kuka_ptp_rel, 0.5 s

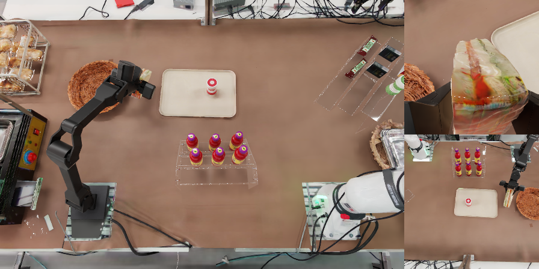R joints -25 118 96 -27 -10 5, 513 -205 159, 67 -11 -74, -37 -91 -19, 40. Camera -45 -491 1067, 32 1 -95, 0 -100 -1

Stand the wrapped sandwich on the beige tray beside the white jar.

PTP_REL {A1 -10.36, A2 17.65, A3 21.36, A4 -3.74, A5 -0.05, A6 -0.32}
GRIP(35.2)
